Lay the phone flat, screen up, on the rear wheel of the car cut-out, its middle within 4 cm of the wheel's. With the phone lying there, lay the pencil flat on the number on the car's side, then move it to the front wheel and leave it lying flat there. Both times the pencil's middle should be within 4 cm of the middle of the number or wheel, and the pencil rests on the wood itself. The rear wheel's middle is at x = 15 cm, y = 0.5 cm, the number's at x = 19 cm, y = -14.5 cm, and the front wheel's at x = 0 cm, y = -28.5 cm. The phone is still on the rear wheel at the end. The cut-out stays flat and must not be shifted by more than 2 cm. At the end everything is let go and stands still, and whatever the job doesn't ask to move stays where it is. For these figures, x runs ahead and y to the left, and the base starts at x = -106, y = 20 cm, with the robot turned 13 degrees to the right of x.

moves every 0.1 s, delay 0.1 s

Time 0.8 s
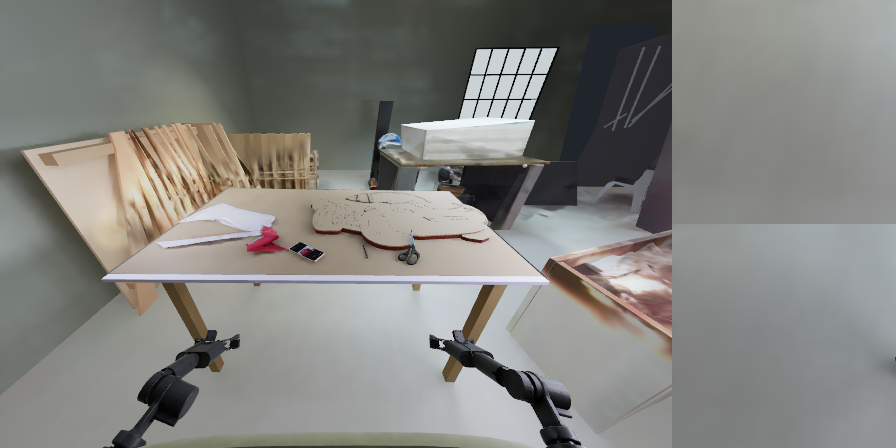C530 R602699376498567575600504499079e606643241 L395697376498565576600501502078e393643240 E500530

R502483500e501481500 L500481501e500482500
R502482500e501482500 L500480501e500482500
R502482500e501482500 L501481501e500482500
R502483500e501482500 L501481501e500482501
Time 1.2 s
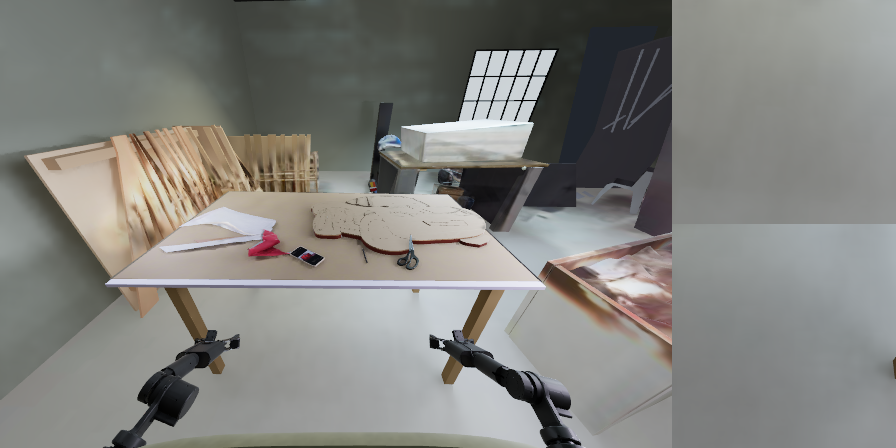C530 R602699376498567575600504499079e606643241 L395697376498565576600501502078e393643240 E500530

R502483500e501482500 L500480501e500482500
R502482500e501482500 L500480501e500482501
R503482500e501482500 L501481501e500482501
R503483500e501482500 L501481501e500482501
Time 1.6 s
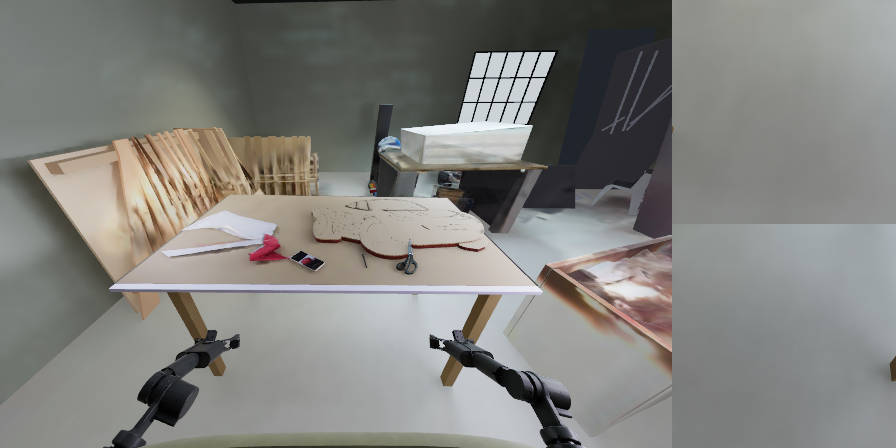C530 R602699376498567575600504499079e606643241 L395697376498565576600501502078e393643240 E500530

R502483500e501482500 L500480501e501482501
R502482500e501481500 L500480501e501482501
R502485500e501484500 L501484502e500485501
R502493500e501492500 L501491501e500492501
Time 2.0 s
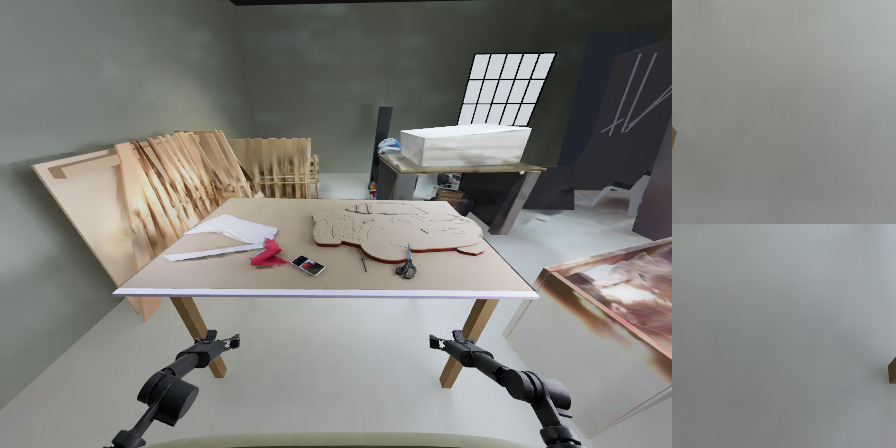C530 R602699376498567575600504499079e606643241 L395697376498565576600501502078e393643240 E500530

R502499499e501497500 L501496501e500497500
R503500499e501499500 L500498501e500499500
R503500500e501499500 L500498501e500499500
R502500500e501499501 L501498501e500499500
L501498501
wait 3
R494490497500507504500 L509489496498498497500
R487480494500514509500 L518478491496495493500
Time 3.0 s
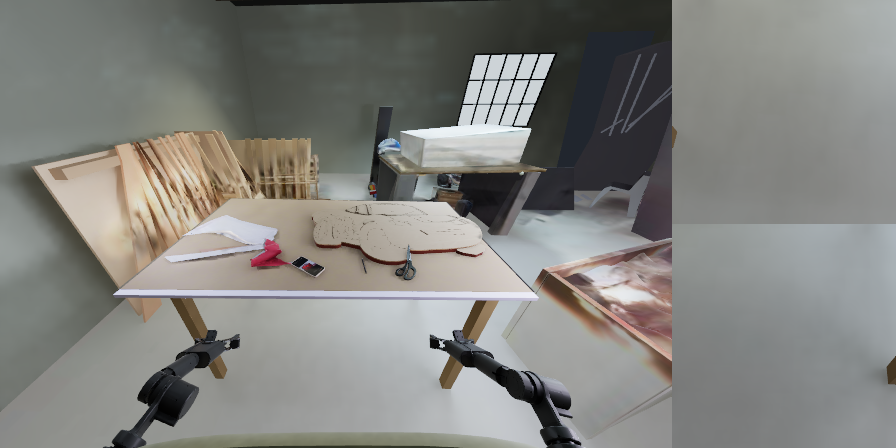C530 R602698376499567574600505497079e603643241 L396696376498566575600501503078e394643240 E500530

R482474492500517512500 L523471489494493491500
R481473490500518512500 L525470487493493490500
R480471490500519512500 L528468488494493490500
R479471490500520513500 L528468488494493490500
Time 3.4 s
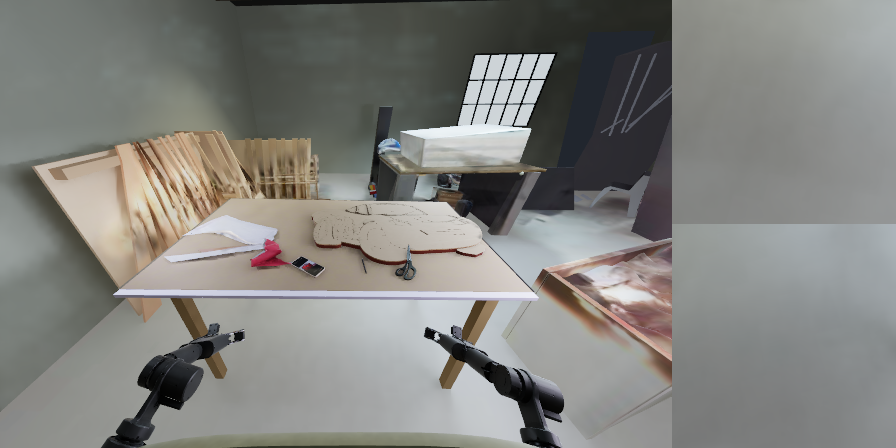C530 R595687373507567574594521472079e582641240 L405685371500572569599488513078e402643244 E500530

R479472490500520514500 L530469491494493490500e515497524
R478473489500520513500e459472498 L533471494494493490500e510486523
R476474489500520513500e470464494 L535475497493494490500
R475474488500519512500 L538476499493493490500
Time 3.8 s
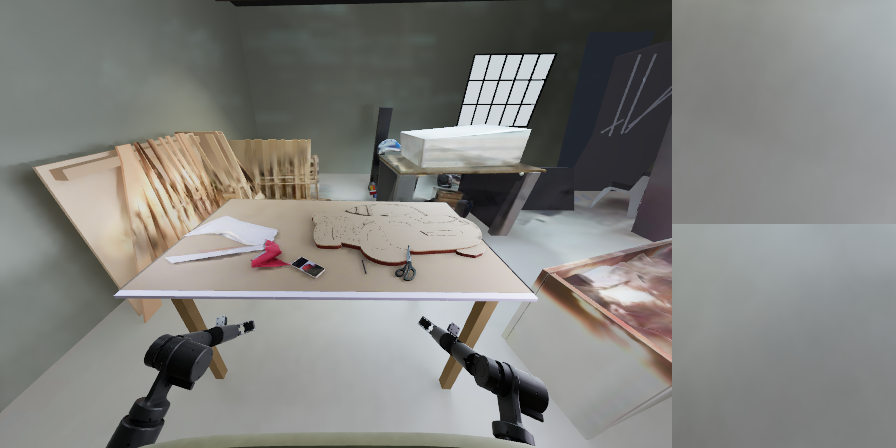C530 R587679368515569570574539445079e560634240 L418675367504578562594475525078e410642252 E500530

R473475488500519512500 L540478502494493490500e514478524
R472477488500518512500e510499503 L541480505494493490500e508486530
R472481487500518512500e506502506 L540485507493494491500
R474482488500518510500 L542486509494493490500
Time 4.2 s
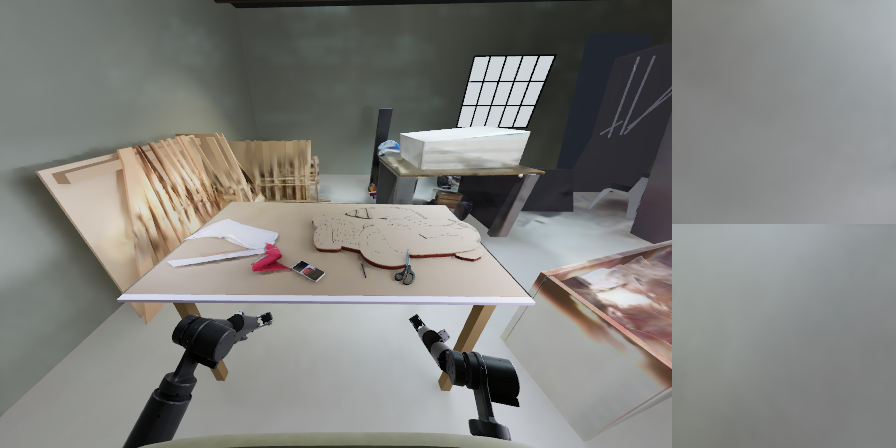C530 R575675362521574564546550427079e557631239 L435673368510583555586465538078e417639262 E500530

R469484487500519512500 L542488510494493490500e514485528
R468485487500519512500e504499518 L542489510494493490500e507485529
R469487487500519512500e507501522 L541490512494494491500
R469487488500518511500 L542490512493494490500
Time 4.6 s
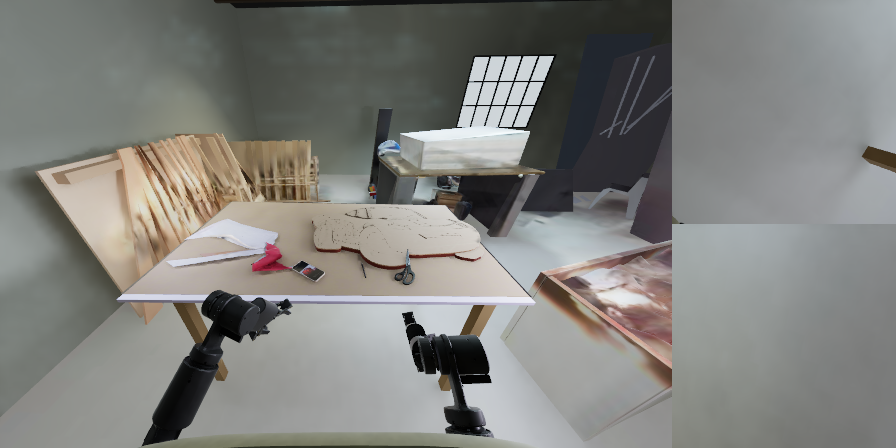C530 R562669356525578557512556418079e555630245 L453668373516586549575457551078e424632273 E500530

R468488488500518512500 L542490512493493490500e510481525
R467489488501519513500e504496528 L543490512494493490500e499483527
R468489488501519512500e506495531 L541491512494494491500
R469490488500518511500 L540490511494494490500
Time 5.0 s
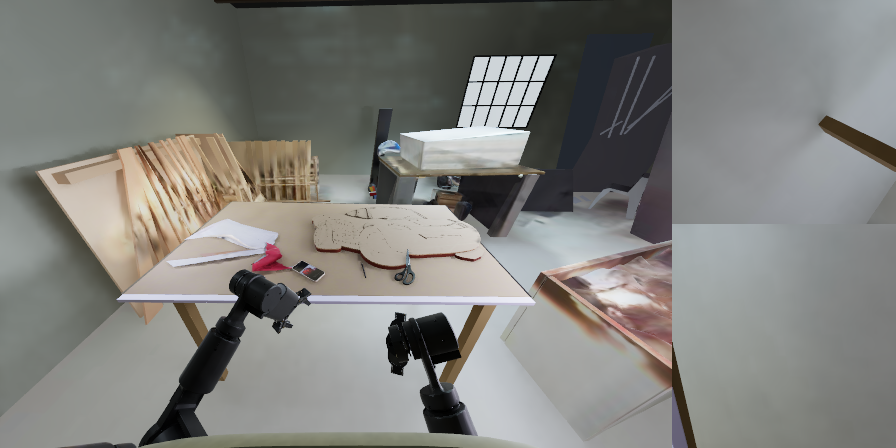C530 R548665350525583550476555420079e556628255 L471665377524588542561453563078e429625284 E500530

R471490489500516511500 L538490510495494491500e498482522
R472490489500515510500e503490529 L534492510495495492500e496483522
R485494494500508505500e505494520 L518495506498498496500
R497497500 L504497502
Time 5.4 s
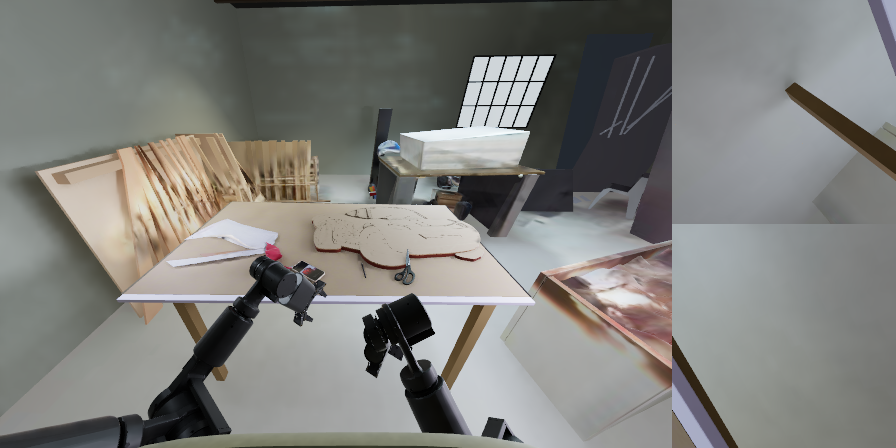C530 R537661346523587544451550428079e556625265 L486662381532587538550450571078e429618292 E500530

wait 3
B504503500
B508506500
B512508500
B515510500
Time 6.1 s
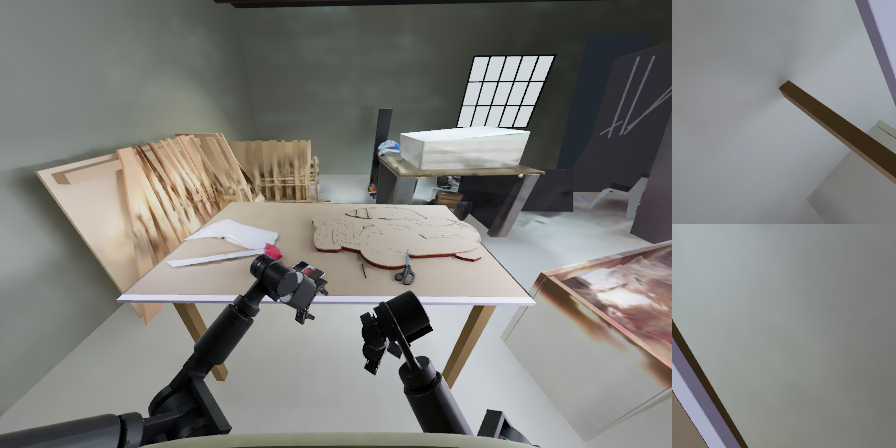C530 R536660346523586545450550429079e557624267 L486661382533586538549450571078e429617293 E500530

B516511500
B516511500
B516512500
B516512500
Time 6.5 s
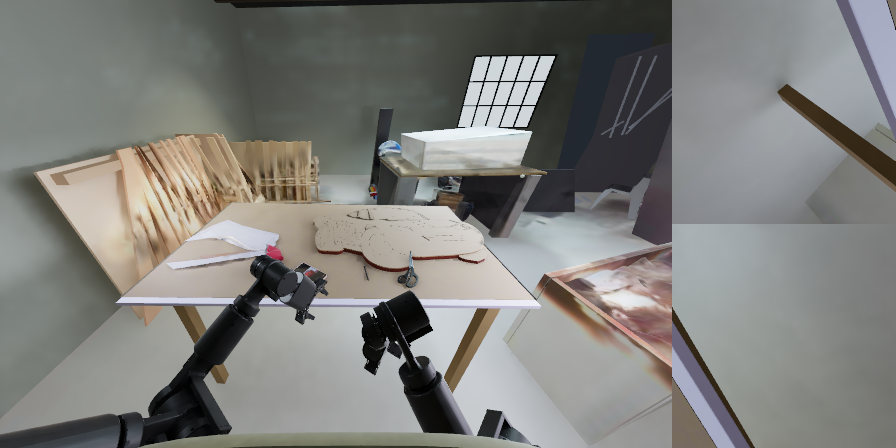C530 R536660346523586545450550429079e557624267 L486661382533586538549450571078e429617293 E500530

B516512500
B516511500
B516511500
B516511500
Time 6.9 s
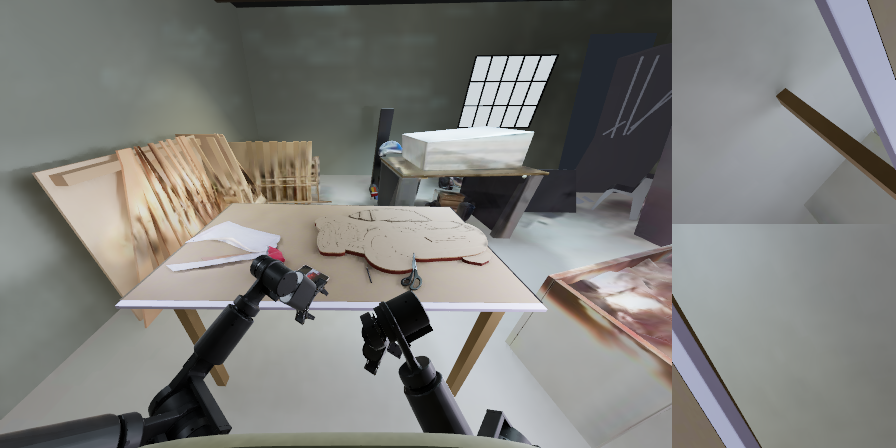C530 R536660346523586545450550429079e557624267 L486661382533586538549450571078e429617293 E500530

B516511500
B516512500
B516512500
B516512500
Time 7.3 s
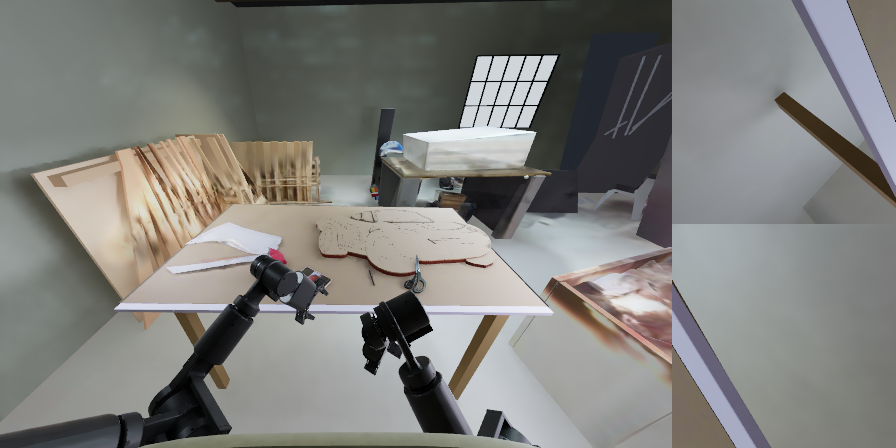C530 R536660346523586545450550429079e557624267 L486661382533586538549450571078e429617293 E500530

B516511500
B516511500
B516511500
B515511500
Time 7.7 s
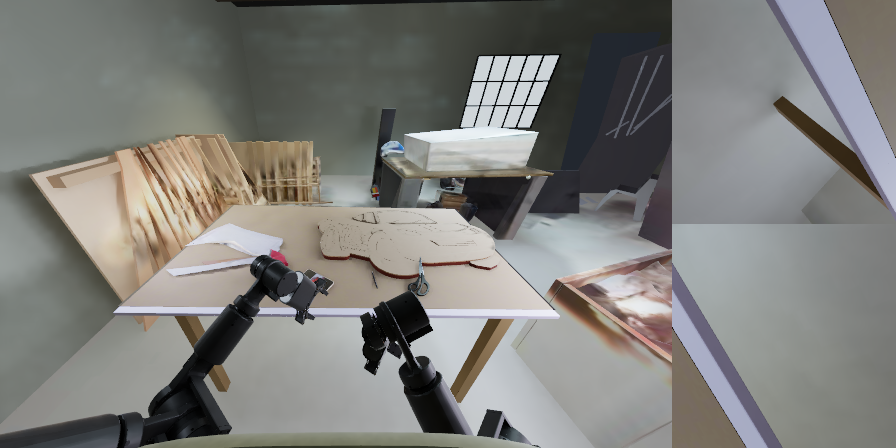C530 R536660346523586545450550429079e557624267 L486661382533586538549450571078e429617292 E500530

B515512500
B515512500
B516512500
B516511500
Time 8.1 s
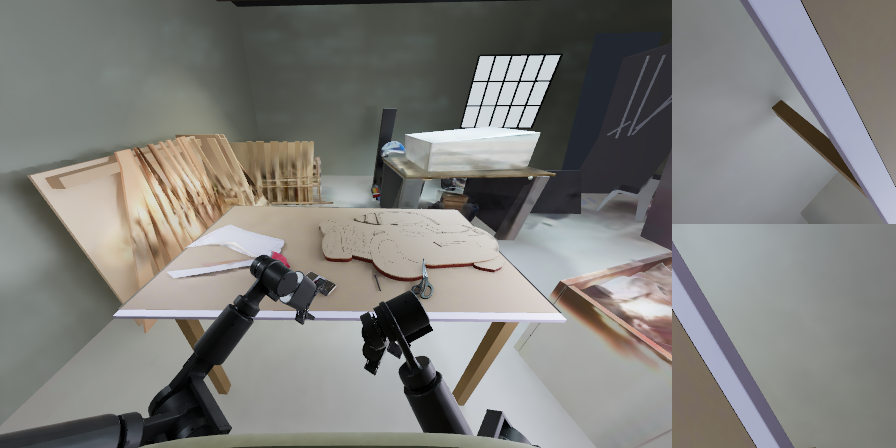C530 R536660346523586545450550429079e557624267 L486661382533586538549450571078e429617293 E500530

B516511500
B516511499
B516511499
B516512500
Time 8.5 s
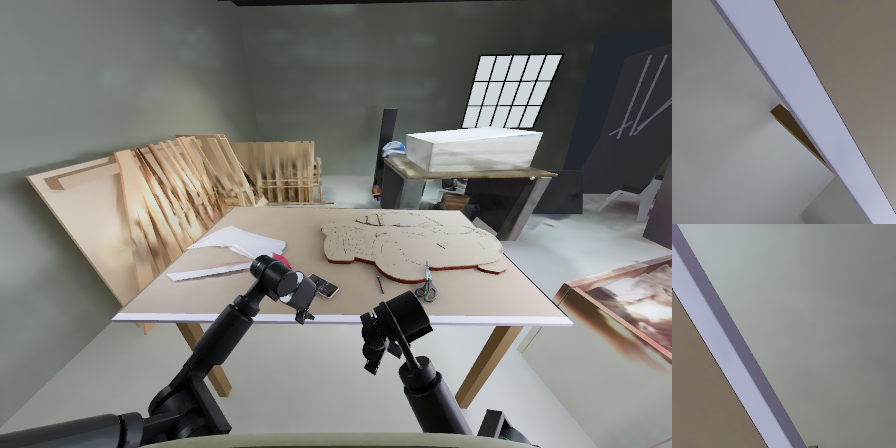C530 R536660346523586545450550429079e557624267 L486661382533586538549450571078e429617293 E500530

B516512500
B516512500
B516511500
B516511500
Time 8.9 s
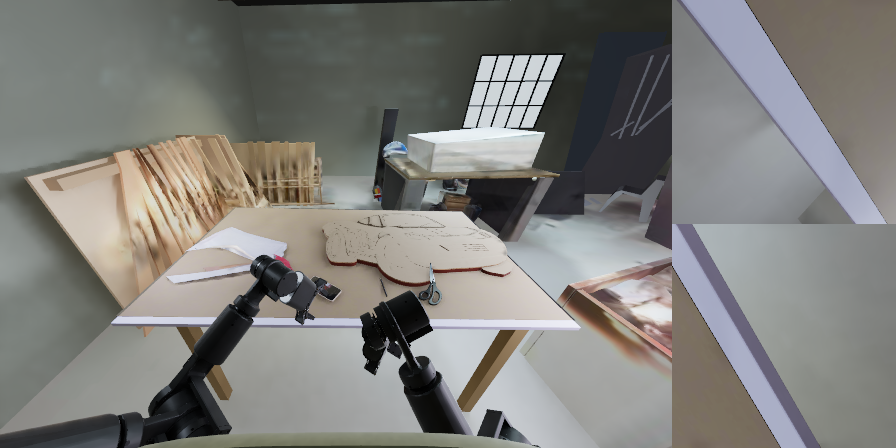C530 R536660346523586545450550429079e557624267 L486661382533586538549450571078e429617292 E500530

B516511500
B516511500
B516512500
B516512500
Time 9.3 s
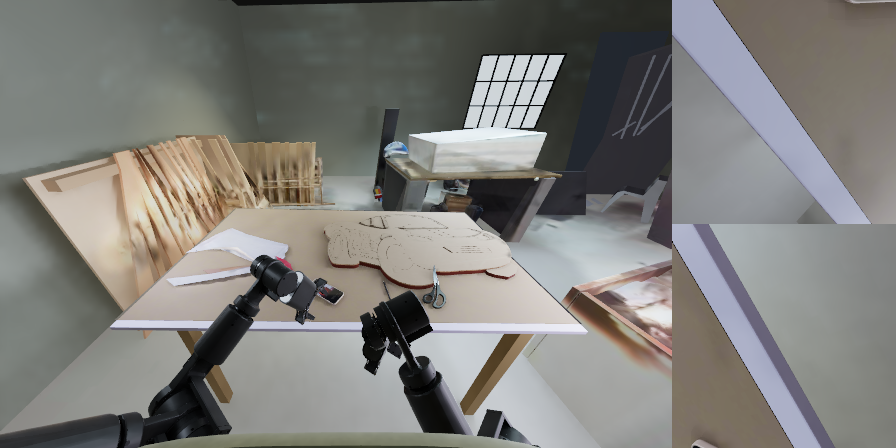C530 R536660346523586545450550429079e557624267 L486661382533586538549450571078e429617292 E500530

B515512500
B515511500
B515511500
B516511500
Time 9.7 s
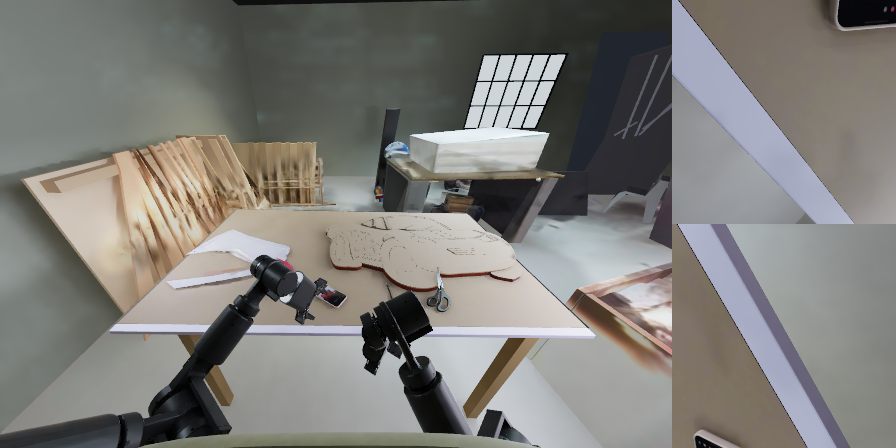C530 R536660346523586545450550429079e557624267 L486661382533586538549450571078e429617293 E500530

B516511500
B516512500
B516512500
B516512500
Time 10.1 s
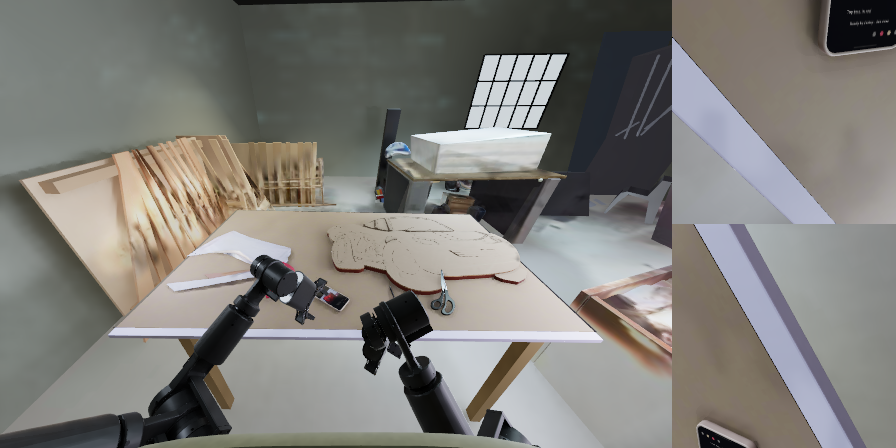C530 R536660346523586545450550429079e557624267 L486661382533586538549450571078e429617293 E500530

B516511500
B516511500
B516511500
B516511500
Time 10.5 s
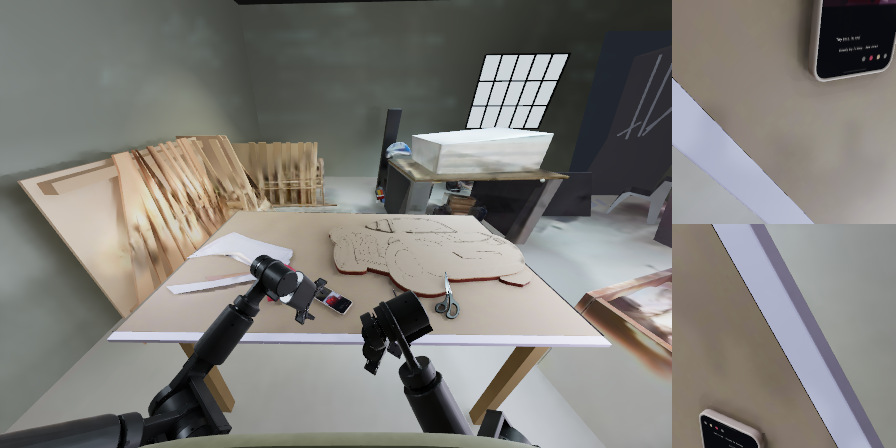C530 R536660346523586545450550429079e557624267 L486661382533586538549450571078e429617293 E500530

B516512499
B516512500
B516512500
B516512500
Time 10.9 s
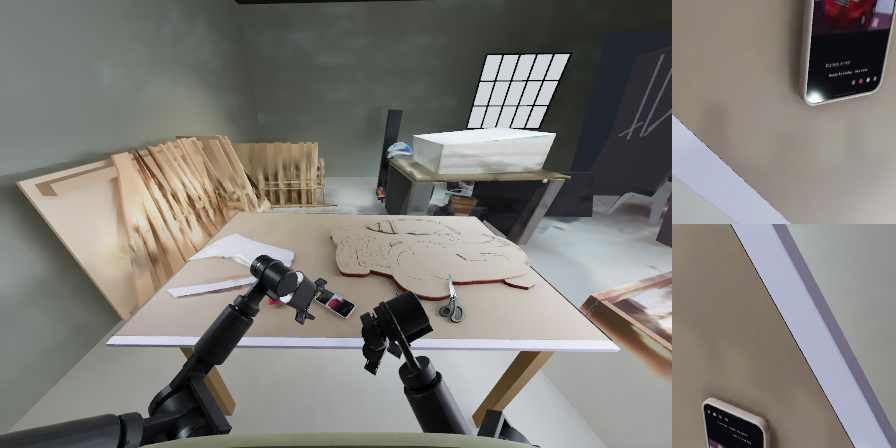C530 R536660346523586545450550429079e557624267 L486661382533586538549450571078e429617292 E500530

B516511500
B515511500
B515511500
B515511500
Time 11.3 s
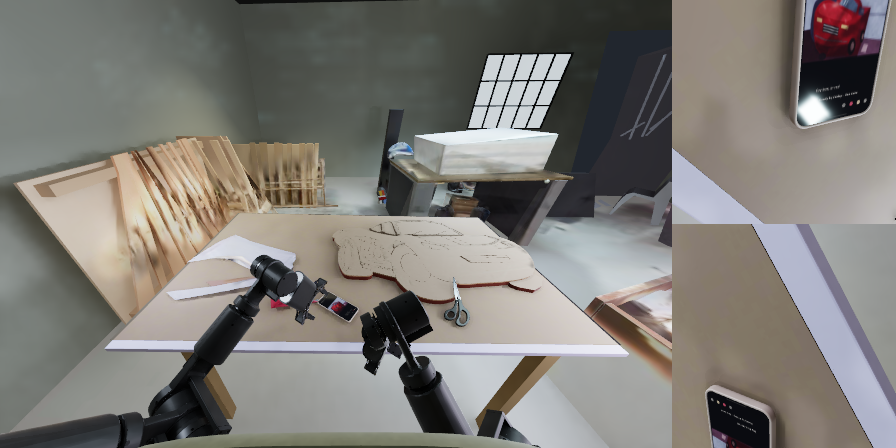C530 R536660346523586545450550429079e557624267 L486661382533586538549450571078e429617293 E500530

B516511500
B516512500
B516512500
B516512500
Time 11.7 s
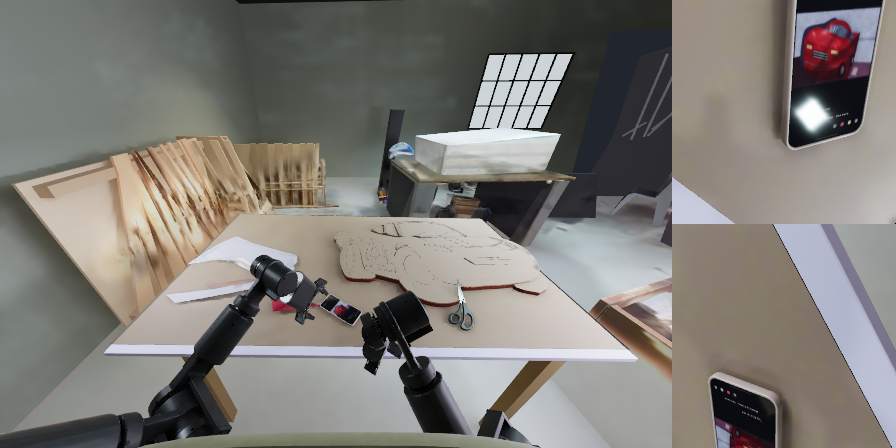C530 R536660346523586545450550429079e557624267 L486661382533586538549450571078e429617292 E500530

B516511500
B516511500
B516511500
B516511500
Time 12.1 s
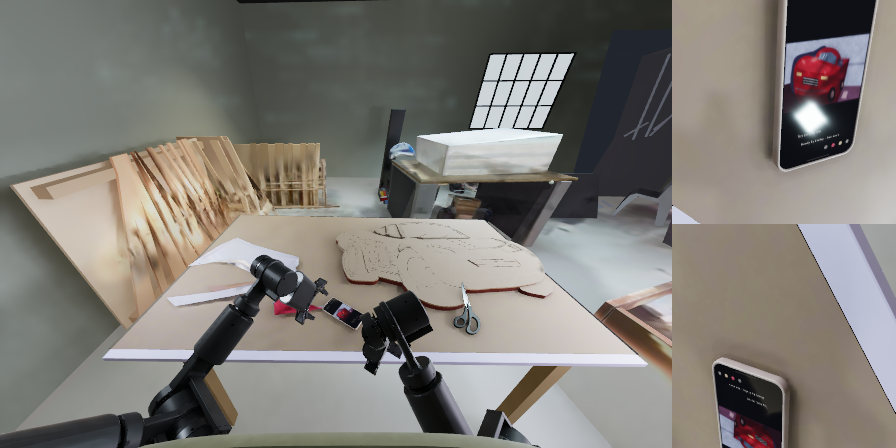C530 R536660346523586545450550429079e557624267 L486661382533586538549450571078e429617292 E500530

B516512500
B516512500
B516512500
B516511499
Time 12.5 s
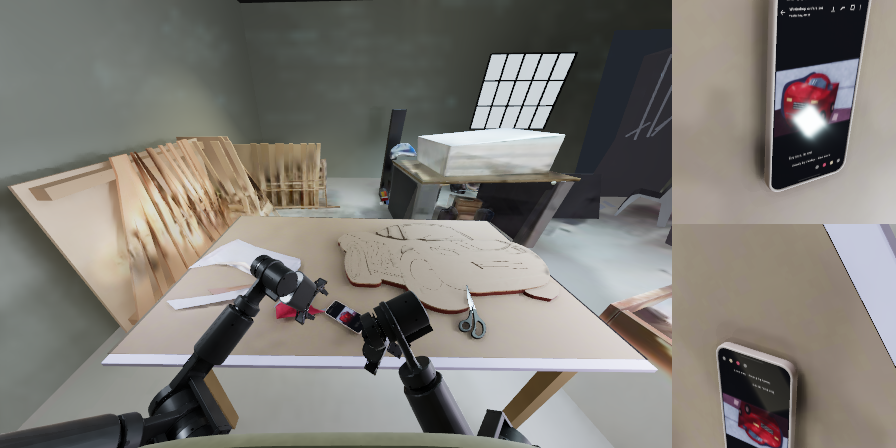C530 R536660346523586545450550429079e557624267 L486661382533586538549450571078e429617293 E500530

B516511499
B516511500
B515511500
B515512500
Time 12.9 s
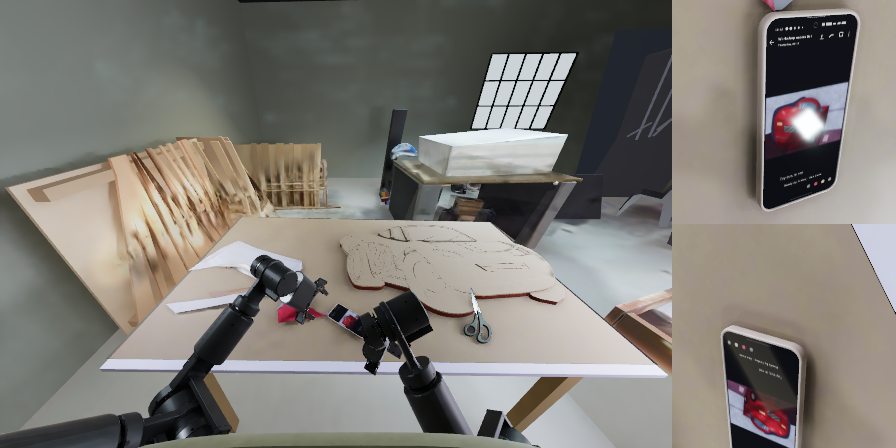C530 R536660346523586545450550429079e557624267 L486661382533586538549450571078e429617292 E500530

B515512500
B516512500
B516511500
B516511500
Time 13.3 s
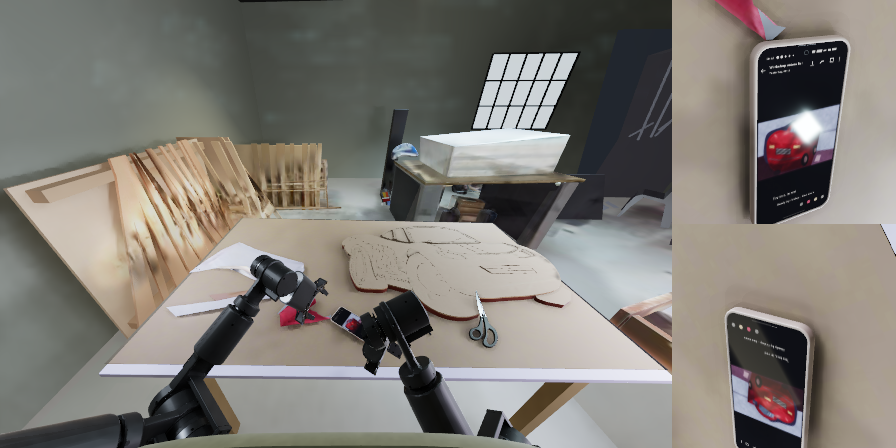C530 R536660346523586545450550429079e557624267 L486661382533586538549450571078e429617292 E500530

B516511500
B512509500
B508506500
B504504500
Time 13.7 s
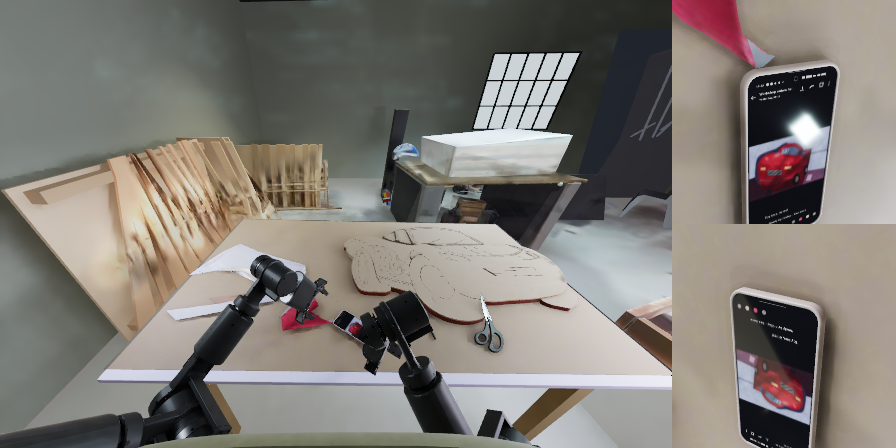C530 R536660346523586545450550429079e557624266 L486661382533586538549450571078e429617292 E500530

hold
hold
hold
hold
R501505505500500500460 L506504505500500500460
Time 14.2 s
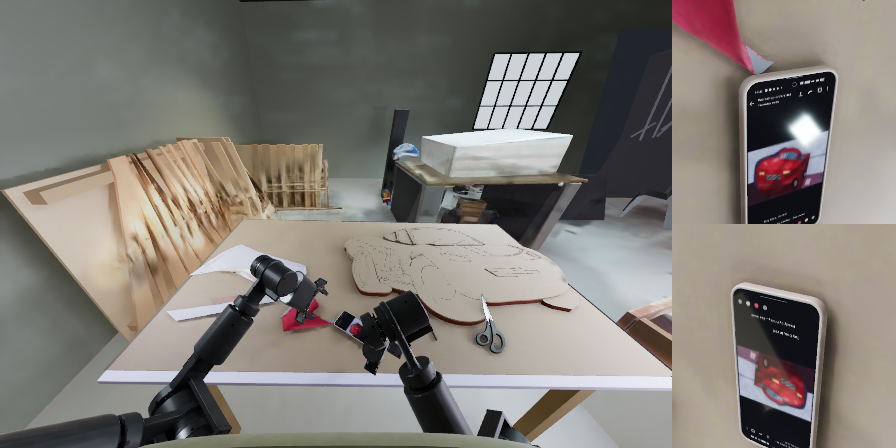C530 R536660346523586545450550429079e557624267 L486661382533586538549450571078e429617293 E500530

R503510511500501500460 L511509509499500500460
R504513515500501500460e515500517 L514512513499501500460e492488515
R504514516500501500460e518500520 L517513515500501500460e490485518
R506515519500500500470 L516515517501501500470
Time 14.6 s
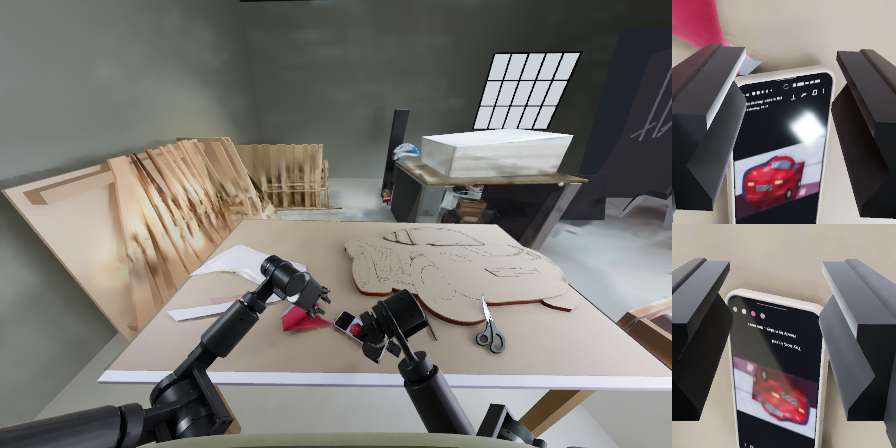C530 R537666350524587543449549429024e560625270 L491666385533587537550451572023e429613296 E500530

R505517519500501500483 L518514518500501500484
R505519518 L519515517
R504520516 L519515516500501500500e503472518
R502519510e507500507 L513517511e500479514
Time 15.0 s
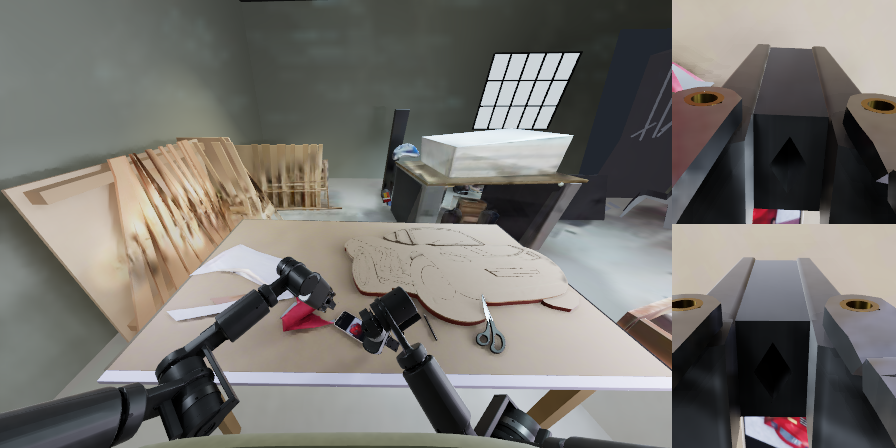C530 R539673358524587543449549429000e563625273 L498674392533587536551452571000e431605302 E500530

R501518506500501500500e506500504 L507517507
R501515503 L503516502
R500513501 L502514500
R500507500 L501507500
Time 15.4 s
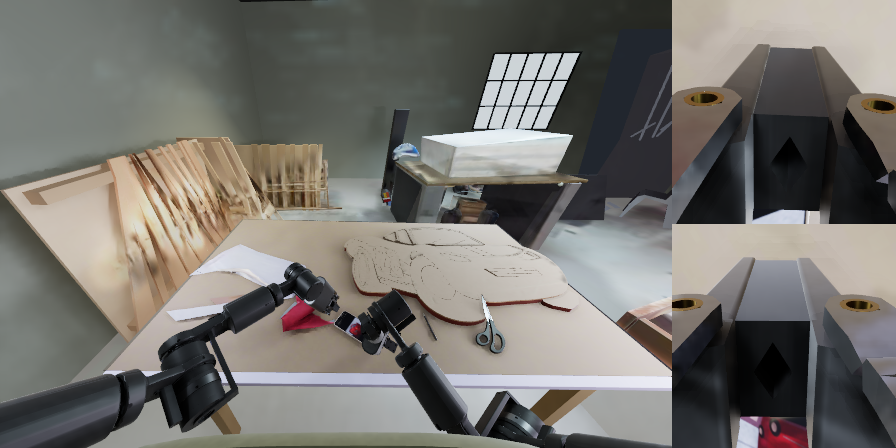C530 R539680360525587543448550430000e565625275 L501681395533587536551452571000e431599306 E500530

hold
hold
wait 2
R500501500 L500501500
R500503499 L500502500
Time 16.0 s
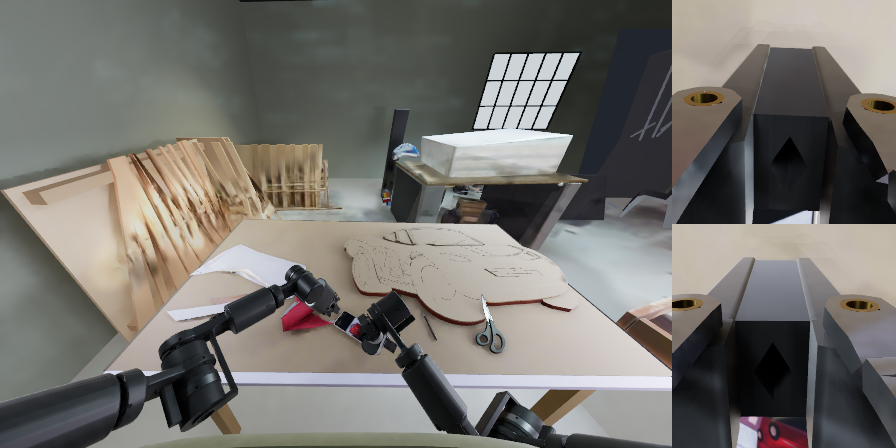C530 R539681361525587544448550430000e565625275 L501682395533587536551452571000e432599306 E500530

R500503499 L500503500
R500504500 L500504500e493497504
R500504500 L500504500e493497505
R500502500
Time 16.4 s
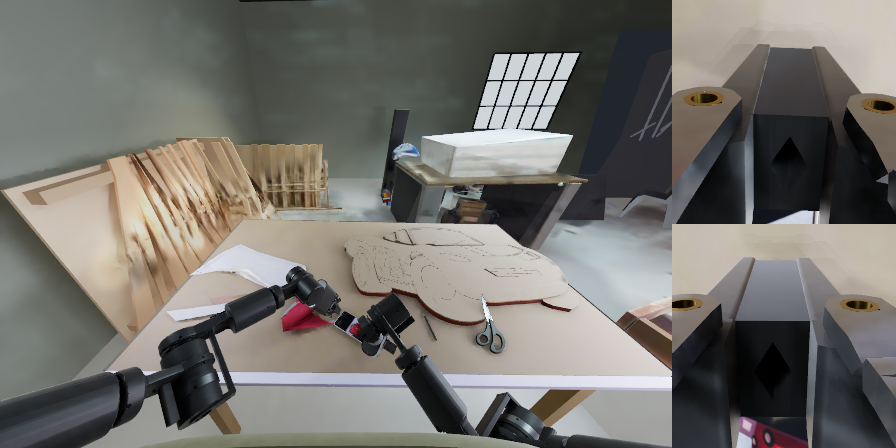C530 R539682361525587544448550430000e565625274 L502683394533587536551451571000e431598307 E500530

R500502500 L500502500
R500503500 L500503500
R500503500 L500503500e495498503
R500502500 L500503500e495498503
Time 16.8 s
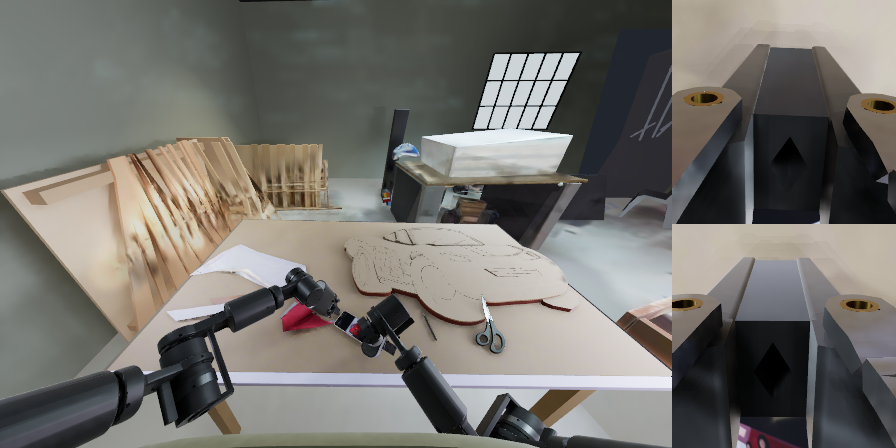C530 R539683361525587544448550430000e565626274 L501685394533587536551451571000e431597308 E500530

R500502500 L499502501
R500503500 L499502500
R500503500 L500502500
R500502500 L501502500
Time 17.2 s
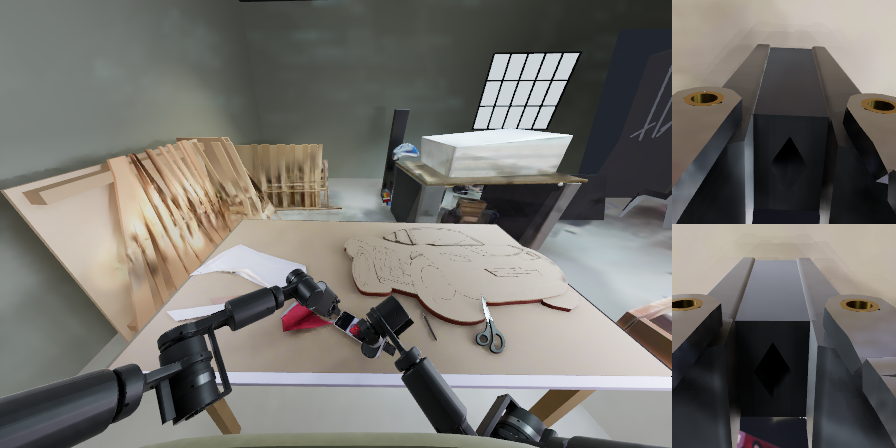C530 R539685361525587544448550430000e565626274 L501685395533587536551451571000e430596308 E500530

R500502500 L500503500
R500500500 L500500500
R500500500 L500500500
hold
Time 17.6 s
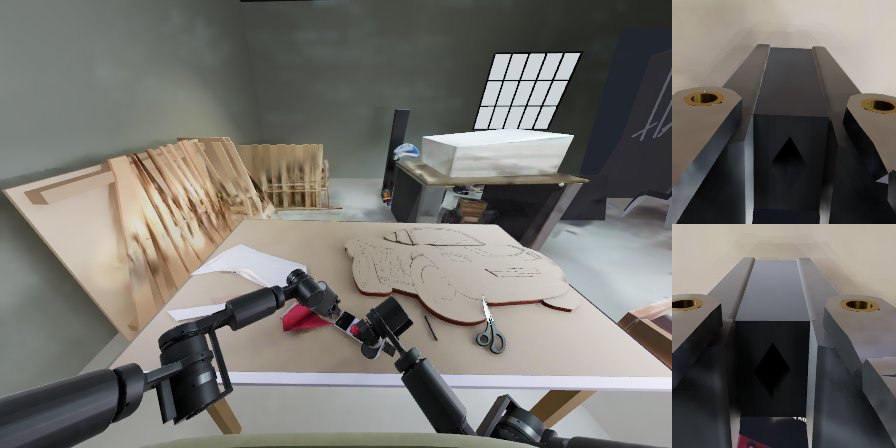C530 R539685361525587543448550430000e565626274 L502685395533587536551451571000e431596308 E500530

L500499500
L499498499
hold
hold
hold
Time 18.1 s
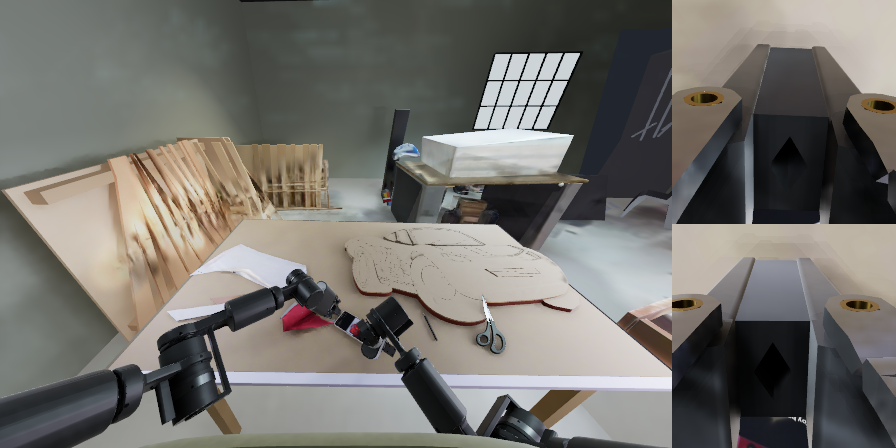C530 R539685361525587543448550430000e565626274 L502685395534587536551451571000e430597308 E500530

hold
R500498500 L500498500
R500495500 L500496500
R496496503 L504497497
R492498506 L508498495
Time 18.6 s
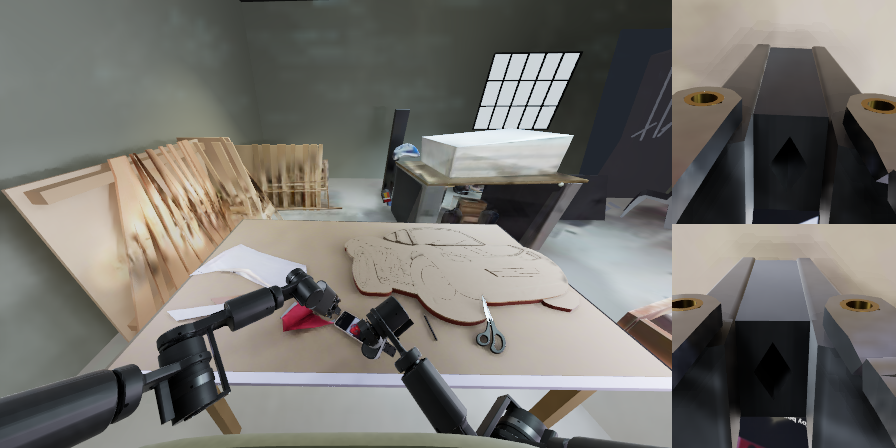C530 R540685360525587543448549430000e565626274 L502684394533587536551451571000e430597308 E500530

R492498505 L508499495
R493497505 L507498495
R495497504 L506499495
R494497505 L506499496
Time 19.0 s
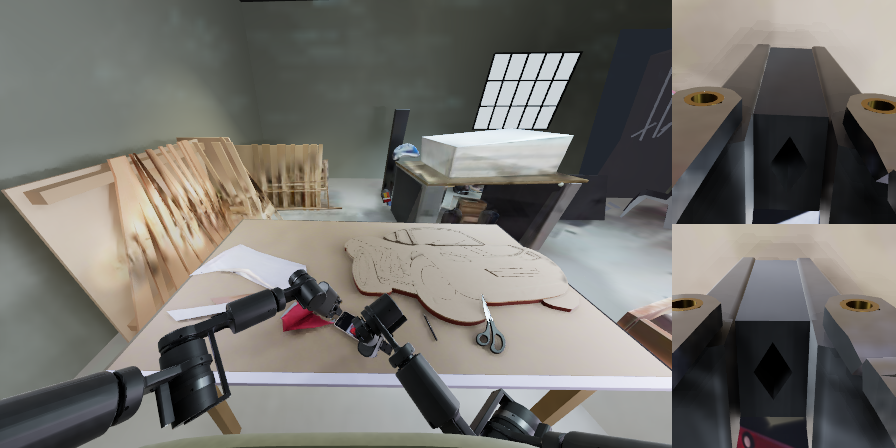C530 R538685361526587542449549430000e563624275 L503684393532587537552451571000e431597308 E500530

R495498504 L504499497
R497499502 L503499497
R498499502 L503500497
R497498502 L503500498
